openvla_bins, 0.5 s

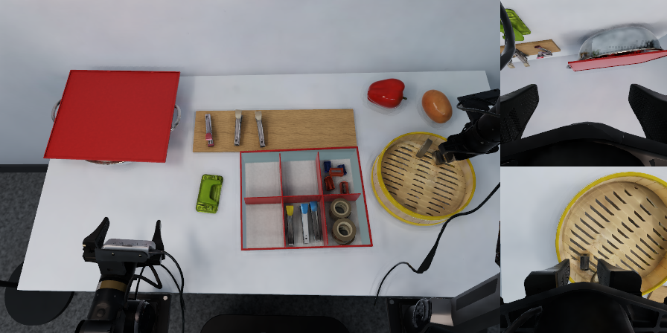R 463 -28 788, 7 35 93, -98 22 -1, 38. L -243 122 733, 1 -71 70, -100 -6 -5, 100. Camera 854, -5 -38 -92

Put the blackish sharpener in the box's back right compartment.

131 146 168 122 127 128 94 128 128 128 128 128 128 255
